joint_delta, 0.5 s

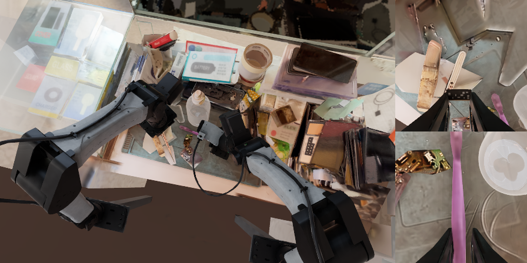R joints 37 112 63 -15 -14 -39, 320 -21 25, 20 45 -87, 97 -22 11, 21. L joints -26 111 80 -60 0 -81, 317 157 68, -1 0 -100, 82 -57 -1, 24. Camera 151 0 776, 24 5 -97, 20 -98 0

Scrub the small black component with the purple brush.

R498473522447499498501 L500500500500500500494
